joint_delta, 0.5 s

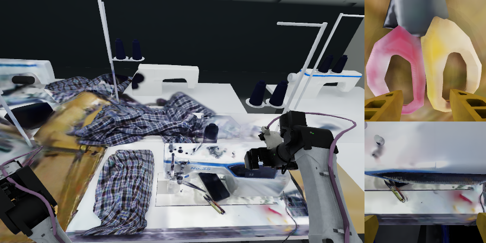R joints -12 76 97 -84 -7 -11, 270 -287 303, 46 3 -89, 2 -100 -2, 94. L joints 51 122 95 -64 0 11, 251 560 42, -1 -2 -100, 64 -77 1, 45. Camera -140 36 787, 80 -6 -60, -4 -100 4

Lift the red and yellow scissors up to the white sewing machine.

L500492494505499505499
